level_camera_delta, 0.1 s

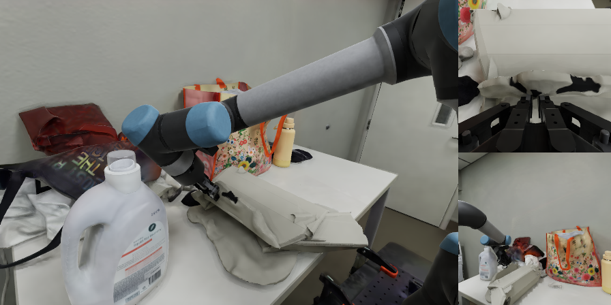R -20 311 553, 49 75 46, 68 0 -73, 7. Camera 446, 3 32 95, 100 -8 0

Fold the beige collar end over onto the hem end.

R499499499500500500495
